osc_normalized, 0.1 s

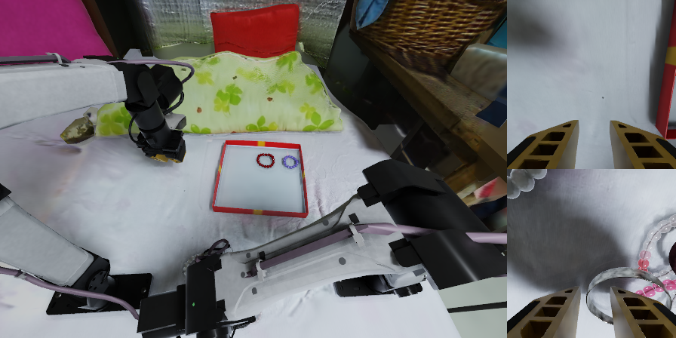R -49 36 11, 0 -3 -100, 19 -98 3, 25. L 294 190 117, 12 -1 -99, -16 -99 -1, 25. Camera -86 4 542, 62 -6 -78, -6 -100 4

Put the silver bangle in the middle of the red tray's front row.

[0.001, -0.002, -0.013, 0.000, 0.000, 0.000, 0.45, 0.000, 0.000, 0.000, 0.000, 0.000, 0.000, 0.45]
